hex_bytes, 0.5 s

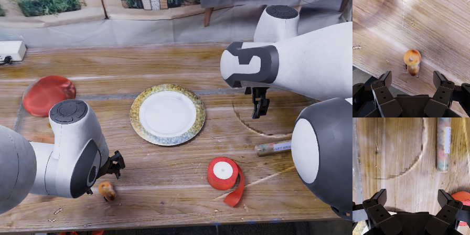R 226 757 579, 0 100 0, 11 0 -99, 85. L -197 802 349, 0 100 0, 83 0 55, 70. Camera 899, 0 82 57, 100 0 0

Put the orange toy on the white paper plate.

8008008008008008000008797FB93D8027FF7602D3
